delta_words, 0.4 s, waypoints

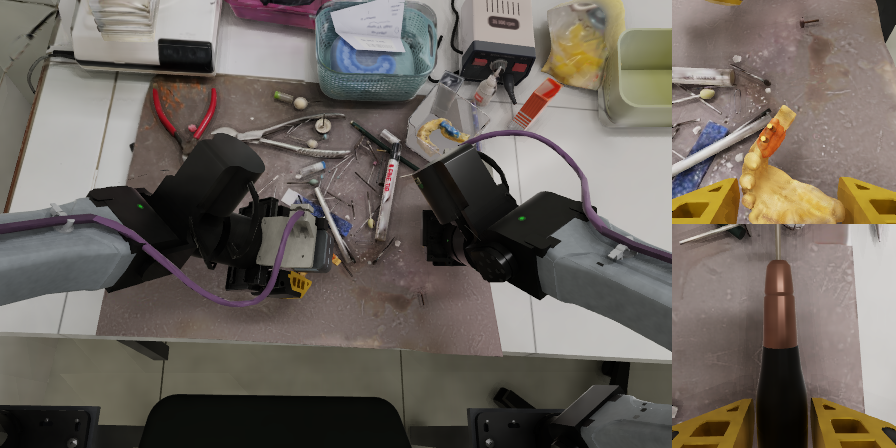R 209 644 242, 8 91 41, 100 -9 0, 24. L 18 627 193, 74 67 1, -8 11 -99, 45. Camera 681, 8 93 36, 100 -9 0

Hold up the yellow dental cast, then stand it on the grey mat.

R left 16 down 16 near 24 tipnear 7 ccw 3 tipleft 4 close 24 L left 23 down 34 near 12 tipnear 5 ccw 1 tipleft 7 close 45
